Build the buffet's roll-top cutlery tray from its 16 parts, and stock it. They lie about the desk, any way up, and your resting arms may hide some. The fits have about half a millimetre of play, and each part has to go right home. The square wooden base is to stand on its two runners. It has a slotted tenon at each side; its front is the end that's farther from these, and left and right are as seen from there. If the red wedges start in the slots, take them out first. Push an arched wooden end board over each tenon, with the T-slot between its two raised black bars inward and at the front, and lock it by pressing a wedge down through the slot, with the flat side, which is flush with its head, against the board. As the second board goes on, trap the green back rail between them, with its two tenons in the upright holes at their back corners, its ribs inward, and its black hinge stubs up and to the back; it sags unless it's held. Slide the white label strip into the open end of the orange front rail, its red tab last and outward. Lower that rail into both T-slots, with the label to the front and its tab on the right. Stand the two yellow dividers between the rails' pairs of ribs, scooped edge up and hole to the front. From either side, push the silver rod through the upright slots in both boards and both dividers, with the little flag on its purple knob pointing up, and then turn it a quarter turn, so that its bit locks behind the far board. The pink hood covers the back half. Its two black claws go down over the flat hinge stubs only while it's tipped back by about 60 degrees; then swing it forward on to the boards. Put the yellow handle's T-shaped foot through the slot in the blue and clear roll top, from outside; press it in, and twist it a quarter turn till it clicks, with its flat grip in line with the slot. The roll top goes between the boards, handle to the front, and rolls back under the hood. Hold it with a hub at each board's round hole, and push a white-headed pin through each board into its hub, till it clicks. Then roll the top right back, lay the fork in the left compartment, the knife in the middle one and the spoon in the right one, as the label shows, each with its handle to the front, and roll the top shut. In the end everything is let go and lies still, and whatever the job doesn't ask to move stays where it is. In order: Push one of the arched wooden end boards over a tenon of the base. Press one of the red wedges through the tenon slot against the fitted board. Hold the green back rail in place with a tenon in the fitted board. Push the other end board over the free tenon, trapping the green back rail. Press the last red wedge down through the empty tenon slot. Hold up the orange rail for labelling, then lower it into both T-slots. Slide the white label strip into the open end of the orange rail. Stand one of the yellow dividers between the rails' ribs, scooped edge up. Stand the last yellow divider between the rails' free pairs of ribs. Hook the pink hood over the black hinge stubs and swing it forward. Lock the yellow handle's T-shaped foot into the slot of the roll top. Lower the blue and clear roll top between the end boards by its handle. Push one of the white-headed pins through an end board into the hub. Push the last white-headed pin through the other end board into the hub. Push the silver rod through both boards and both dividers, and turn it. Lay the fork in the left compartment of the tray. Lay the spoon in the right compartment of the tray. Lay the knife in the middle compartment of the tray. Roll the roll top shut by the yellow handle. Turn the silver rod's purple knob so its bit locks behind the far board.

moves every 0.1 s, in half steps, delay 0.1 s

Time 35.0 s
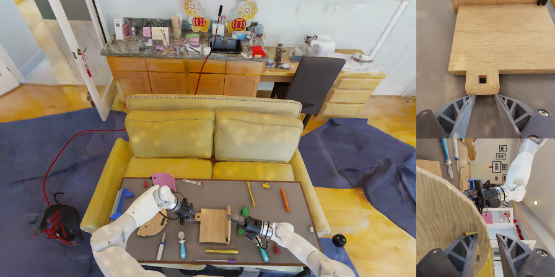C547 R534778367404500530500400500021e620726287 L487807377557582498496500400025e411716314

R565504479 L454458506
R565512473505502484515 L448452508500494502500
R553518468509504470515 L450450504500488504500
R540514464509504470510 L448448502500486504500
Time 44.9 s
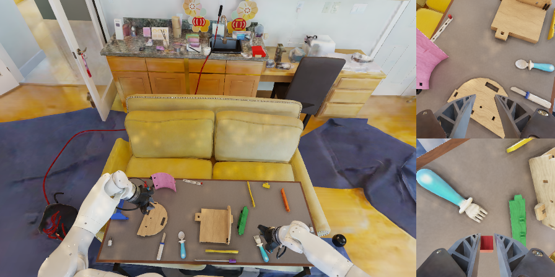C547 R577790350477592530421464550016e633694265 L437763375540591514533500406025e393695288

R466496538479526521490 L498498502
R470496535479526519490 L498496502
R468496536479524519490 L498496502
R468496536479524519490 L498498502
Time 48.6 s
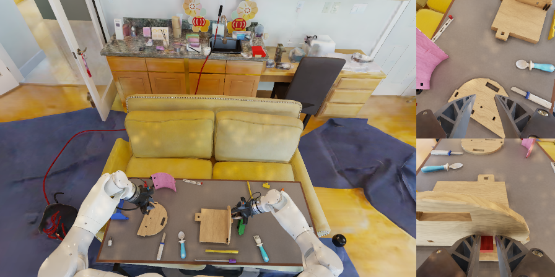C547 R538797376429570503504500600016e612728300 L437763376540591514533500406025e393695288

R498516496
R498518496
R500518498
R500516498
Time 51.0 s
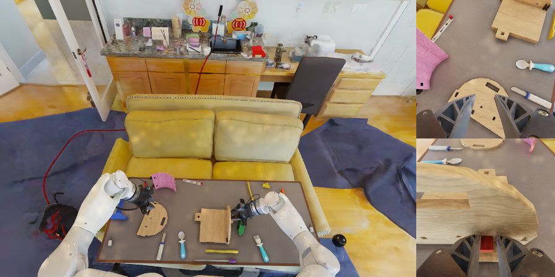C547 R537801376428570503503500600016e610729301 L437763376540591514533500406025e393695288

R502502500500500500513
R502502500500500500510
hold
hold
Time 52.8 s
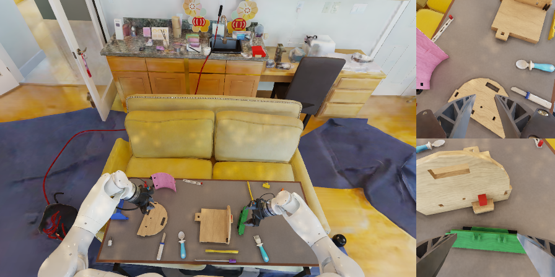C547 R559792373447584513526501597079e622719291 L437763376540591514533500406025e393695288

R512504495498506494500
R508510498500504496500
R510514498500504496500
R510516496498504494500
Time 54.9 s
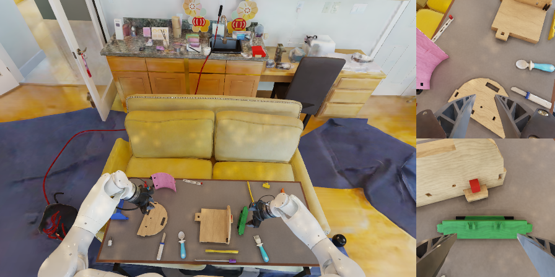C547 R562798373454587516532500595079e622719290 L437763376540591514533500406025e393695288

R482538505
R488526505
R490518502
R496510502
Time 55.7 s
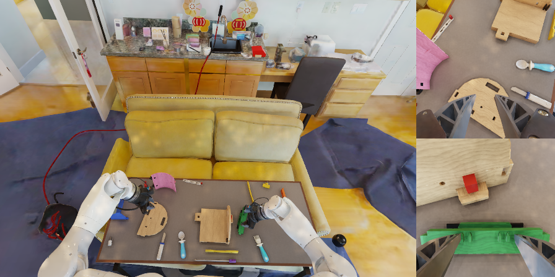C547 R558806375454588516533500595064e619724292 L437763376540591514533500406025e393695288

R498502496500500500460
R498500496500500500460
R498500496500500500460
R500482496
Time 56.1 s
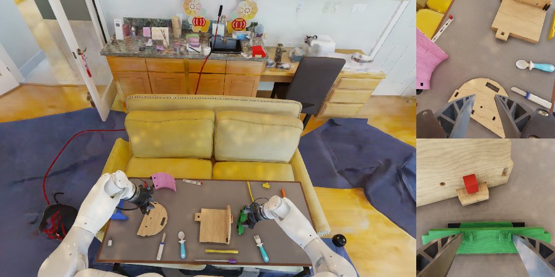C547 R557806375455588516533500594062e619724292 L437763376540591514533500406025e393695288

R500464498
R500440502
R498426506
R498450506
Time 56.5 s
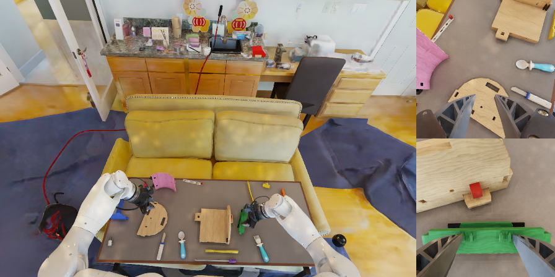C547 R558799374455588515533501594062e621722292 L437763376540591514533500406025e393695288

R498480504
R500496500
R500496500
R500496500
R500496500
R500496500
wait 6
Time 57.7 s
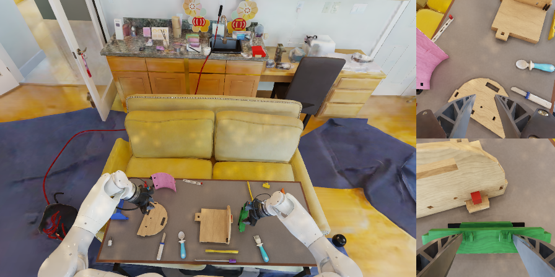C547 R557795374454588516533500594062e622719291 L437763376540591514533500406025e393695288

R498470502508502508490 L524490501507496488500
R494440504517506517490 L550482502513492475500
R498456504513506511490 L536490496509496484500
R496458500511506512490 L534492494509498486500
R492440500517508517490 L546486498513494479500
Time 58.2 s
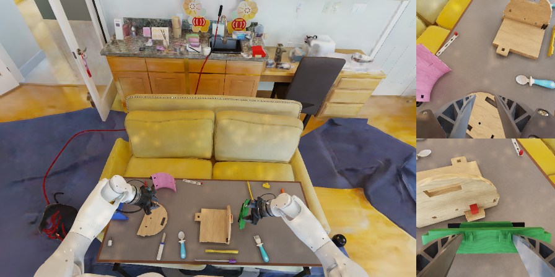C547 R556785375448581525536495593062e625717285 L444760376550584523537503407025e392694283

R498444502517508513490 L542490496511494481500
R492446498515506513490 L542492494509496482500
R490436502519508517490 L548488496511494477500
R496444502517508515490 L542490494509496480500
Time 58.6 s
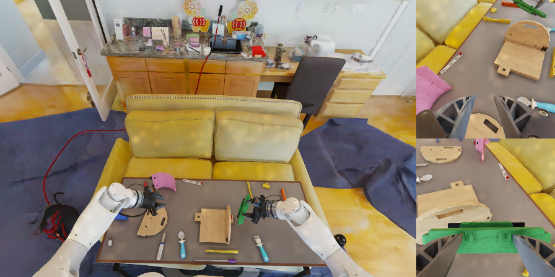C547 R555772376440571538542488590062e629711277 L453756377560573533542506410025e391693277

R496446498515506515490 L542492492511496481500
R494438500517508517490 L548488496513494479500
R496446502515508515490 L544492492509496482500
R488450503515508515490 L544492492509496480500
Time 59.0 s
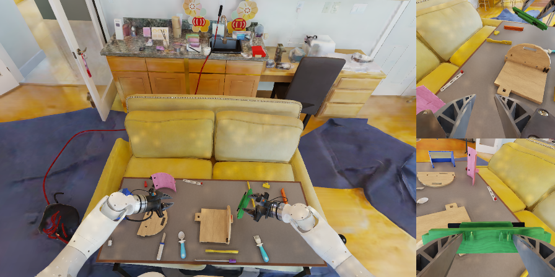C547 R554759377435557549549482585062e632703270 L462753377569560542547508412025e391691272

R482442507517508517490 L548488496513494477500
R484450505515506513490 L542492492509494482500
R473460513515508513490 L544492492509494480500
R457458520519510517490 L550488496513494475500
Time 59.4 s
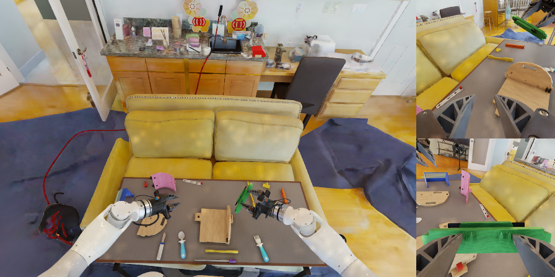C547 R551747379432543559556478580062e633697266 L471750377574545550552508415025e391690270

R455468514515506517490 L544494492509496482500
R451486518513506517490 L546492494509496482500
R443494529517508519490 L552486496511494477500
R445498521515506515490e481582517 L548492492509496480500
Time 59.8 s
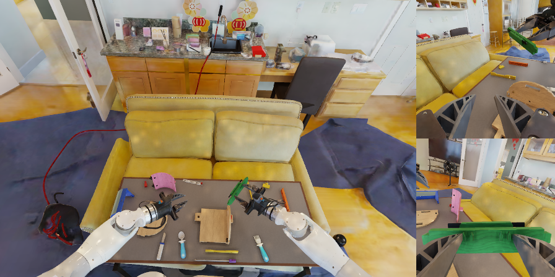C547 R542740384432527568563475573062e632704268 L479746377577528557557508418025e391691271

R445502523515506515490e473592515 L546492494509496480500
R447500528517508517490 L546492498511496479500
R451506524513508517490 L546494496509496482500
R473508513506504510490 L528498495504498490500
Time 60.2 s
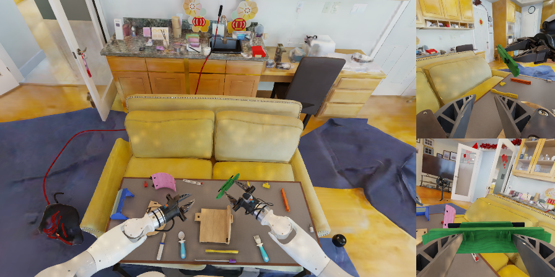C547 R530739390433510573570475567062e626721272 L488743377578512562562506421025e391694276

R476506511504504508490 L526500499502500492500
R477504515506504508490 L526498507504500494500
R472504511506502508490 L526500507502500494500
R480504511506504506490 L518500507502498496500
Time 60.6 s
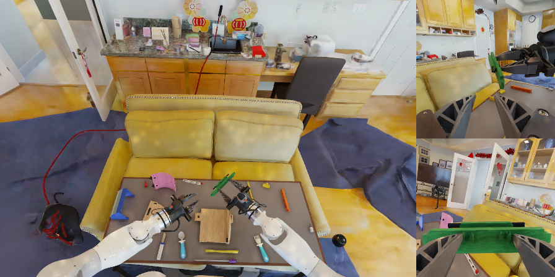C547 R525739392434502575573476564062e622729275 L494742378578506563563505422025e392697280

R484502509506504506490 L516502505502500496500
R486504507504502504490 L516502503
R486506507502502504490 L514502505502500498500
R486502507504502504490 L514502505502498498500
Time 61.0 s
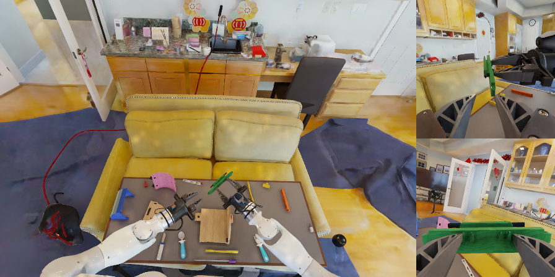C547 R522740394436497576575476562062e619733276 L497742379577503563563504422025e392699283

R486502507504502504490 L514502503502500496500
R492504506 L510502500
R496502502 L504504500
L502504498
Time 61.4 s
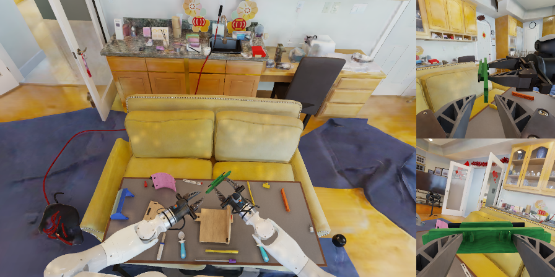C547 R520740395436495577576476561062e616736277 L499741380577501563563504423025e393701285

hold
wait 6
L515500513502498502500
L527502523
L531498523504500502500
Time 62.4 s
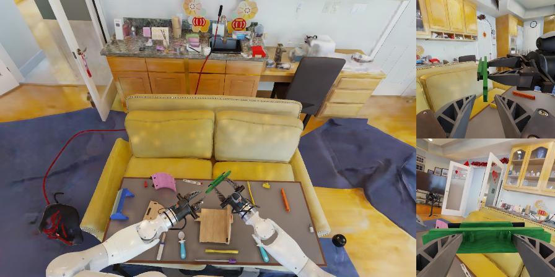C547 R519740395436494577576476561062e616736277 L501743381577501564564505423025e393702286

L515496515
L513496511
L513496513
L515494513
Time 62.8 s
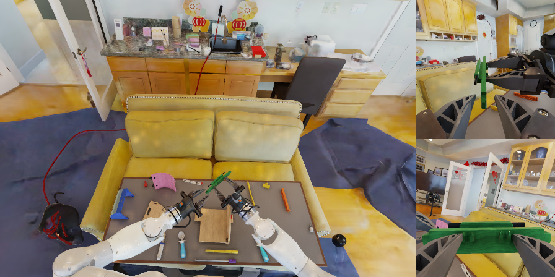C547 R519740395436494577576476561062e616736277 L504743384577501564564506423025e395704290

L511496514
L508496510
L508496510
L509496512
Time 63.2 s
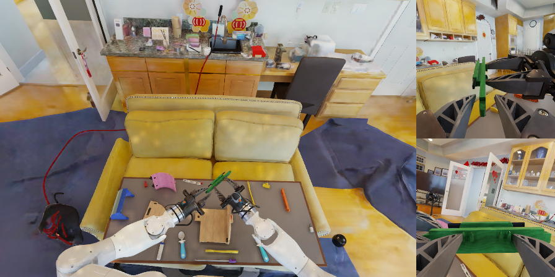C547 R519740395436494577576476561062e616736277 L507743386577501564564506423025e396706293

L507496512
L504496508
L502496506
L502496504500500500475
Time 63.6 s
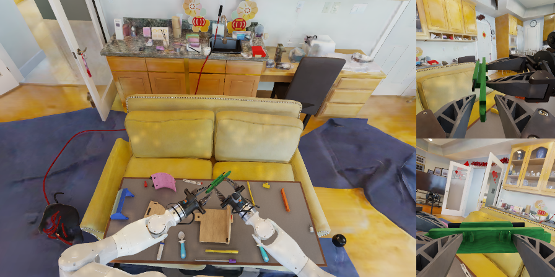C547 R519740395436494577576476561062e616736277 L508743387577501564564506423025e397706294

L500496504500500500475
L500496502502500500488
L502496500502500500494
L502496500500500500494
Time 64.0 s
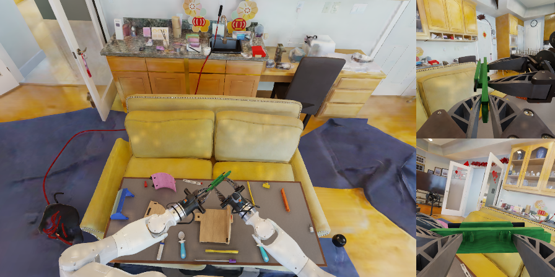C547 R519740395437494577576476561062e616736277 L508743388577501564564507424007e397706294

L502496500500500500494
L502496500
L502496500
L502496500
L502496500
L502496500
L502496498
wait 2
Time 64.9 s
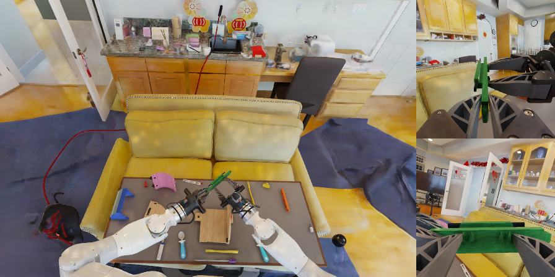C547 R520740395437494577576476561062e616736277 L508743388576501565564507424007e397706294

R500502500500500500514
R500502500500500500511
R500502500500500500509
hold
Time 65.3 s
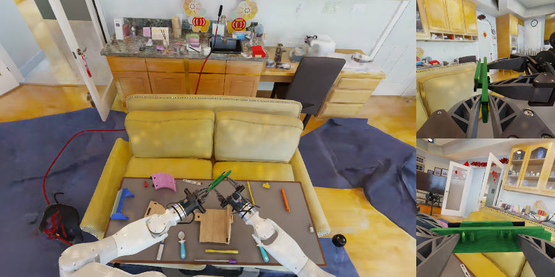C547 R520740395437494577576476561072e616736277 L508742388576501565564507424007e397706294

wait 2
R508502490
R517502479
R534502462
R546502452 L496502504
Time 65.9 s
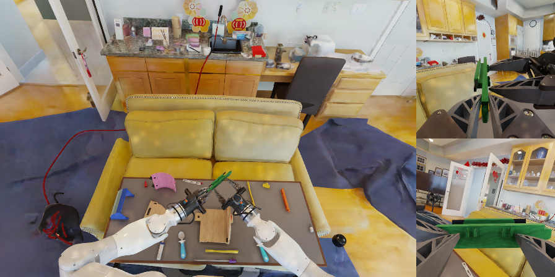C547 R522740392436494577576476561072e618734275 L509742387577501564564507423007e397706294

R531504467 L498502504
R512504489486506509467 L498502504
R506500500475512517467 L498502504
R504500500471514519479 L498502504
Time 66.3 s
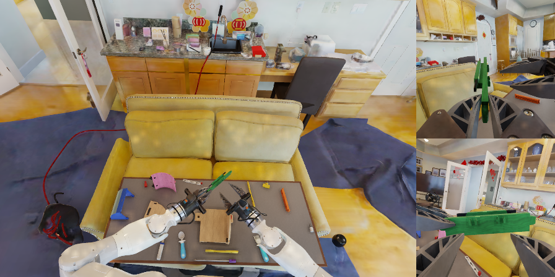C547 R527741387439497579578484560052e623729270 L508742387577501564564507423007e397706294

R504500500471514519500
R504500502471512521500
R502498502471512521500
R504498502471514519500 L498506504499510512494
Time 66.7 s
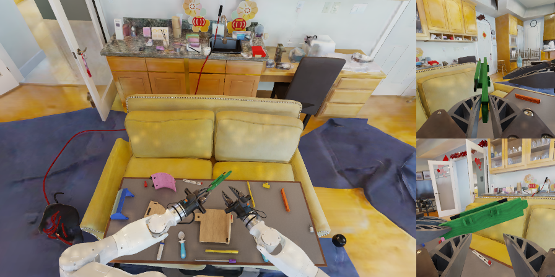C547 R527743387446507584584508553040e622730269 L508742388577501564564507424007e397706295

R502496500471514519500 L498512506497518524494
R502498500471514519500e482526499 L493512512499520528494
R502498502471512519500e480530501 L494516506499520528494
R504498502471512521500 L494518506499520528494
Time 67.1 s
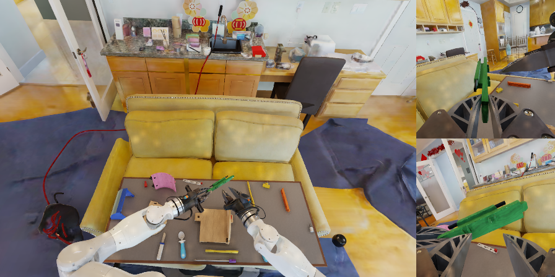C547 R528744387453520586586531540040e619733269 L509745388583515553552515416007e397704296

R506498504471514519500 L498518504499522528494
R504496502471514519500 L496518506499522528494
R502492504473514519500 L496516504499522528494
R504494504473514519500 L498516504499522530494
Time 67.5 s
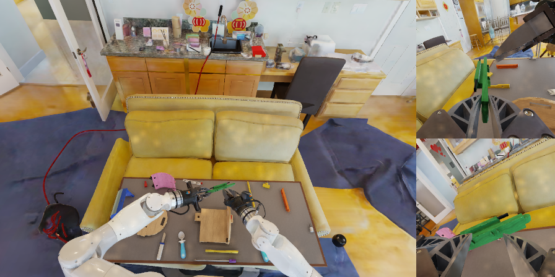C547 R529745387458533584583551522040e615739272 L508750388586533539533522408007e398702300

R504496504473514519500 L498518506499520528494
R504496504471514519500 L498518506499520528494
R504496504471512519500 L496520504499522528494
R506496506473514519500 L498518502499522528494
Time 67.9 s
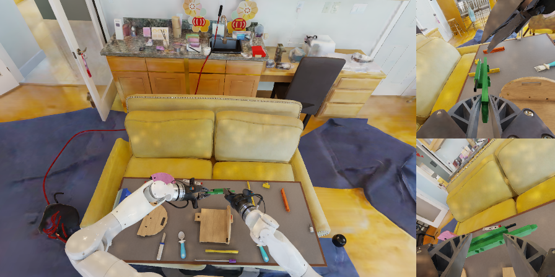C547 R529746387460546580576565501040e609743277 L508754388582551525512526404007e402700307

R508498506471514519500 L496522504499520530494
R506500504471514519500 L498512504499512518494
R508498506471514519500e472510535 L498504502
R504500504471514519500 L496506500e500510498
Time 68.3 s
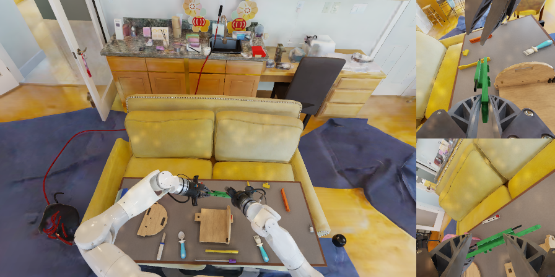C547 R529747387460557572565573479040e604746284 L508756389576563516497527404007e406698314

R506498506471514519500 L498504498e500510498
R506500504471514519500e504480536
R506498506471514519500e514472535
R508502504471514517500 L498504498
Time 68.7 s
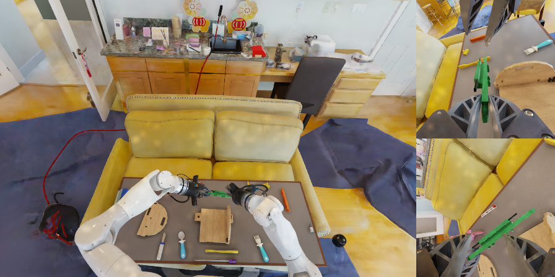C547 R529747387457565562550574456040e601745291 L508756389575564516497527404007e407699314

R506504502469514517500 L498504498
R504502502469512519500e511474528
R504500506471514519500e521468525
R510502506471514517500
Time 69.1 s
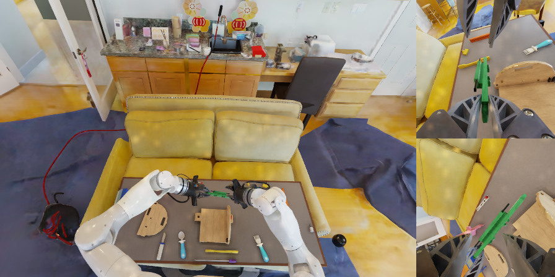C547 R530748387453572551535568436040e601741297 L508757389575564515497527404007e407699314

R504504502469512519500
R504502504471514519500e509478518
R504502504471514519500e517472515
R506504504469514517500
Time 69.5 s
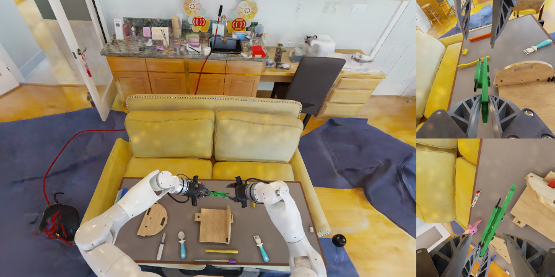C547 R530749387447575539519556419040e602738301 L508757389575564515497527404007e407699314

R504504502469514519500
R500500502471512519500e505484514
R502500502469514519500e507482512
R502508506478510511500
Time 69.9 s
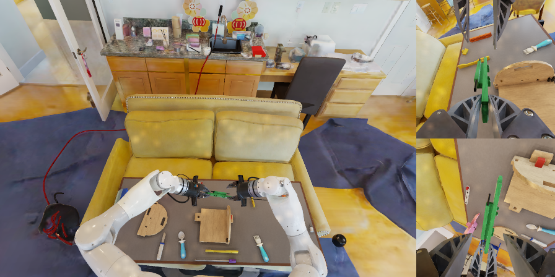C547 R530750387439574528504538407040e602735304 L508757389575564515497527404007e407699314

R496514504490504506500
R490510502494502504500
R492512502494502504500
R492512502494502504500
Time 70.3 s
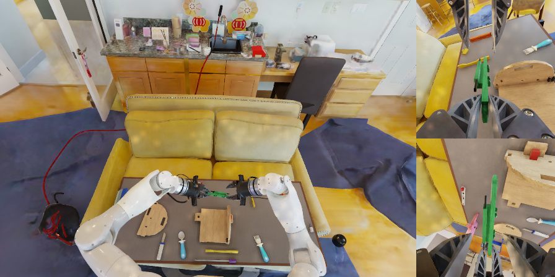C547 R529752388437574524499530405040e602735305 L508757389575564515497526404007e407699314

R492512502494502504500
R492508500
R496504500
hold
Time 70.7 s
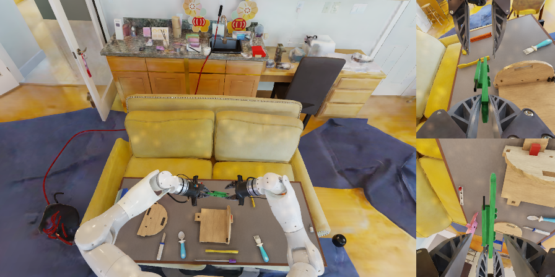C547 R527754389435573523497527404040e600736306 L508757389575564515497526404007e407699314

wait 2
R490516500
R480528503498502502500
R478532501
R484524503
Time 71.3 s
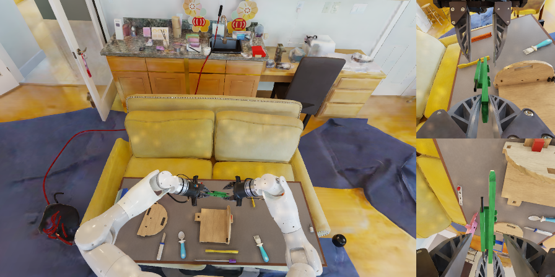C547 R525757389435572523496527404040e599737306 L508757389575564515497526404007e407699314

R486518503
R488516503
R490514502
R496510502
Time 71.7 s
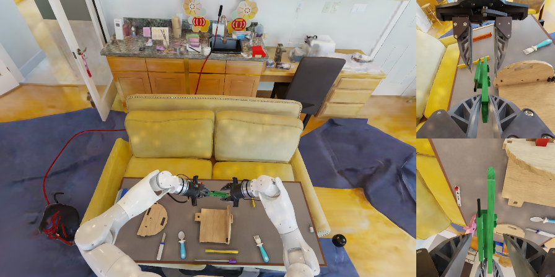C547 R522761390435572523496527404040e597738306 L508757389575564515497526404007e407699314

R494508502
R492510502
R492508502
R498506502
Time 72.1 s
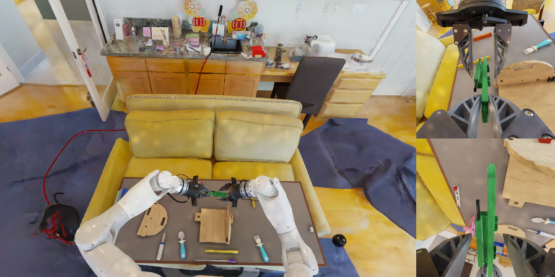C547 R520763390435572523496526404040e596739306 L508757389575564515497526404007e407699314

R498504502
R500502500500500500460
R500502500500500500460
R502500500500500500475
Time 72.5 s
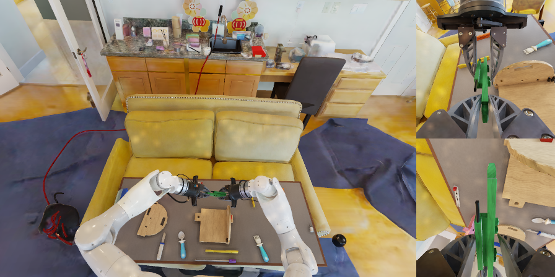C547 R520763391435572523496526404022e596739306 L508757388575564515497526404007e406699314

R502500500500500500481
R502500500500500500481
R500500500500500500481
hold
R502500500
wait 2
L500500500500500498514
L500500500500500498511
L500500500500500500508
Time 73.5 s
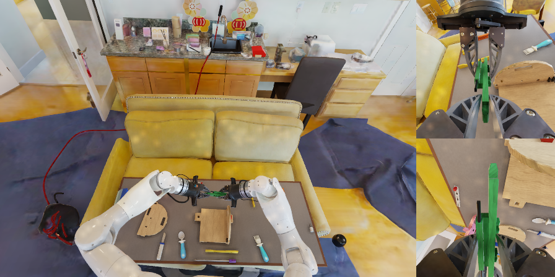C547 R520763391435572523496527404020e596739306 L508757389576564516497527404013e406700314

hold
L502500496
L502500496
L492492494
L482482493
L465466490
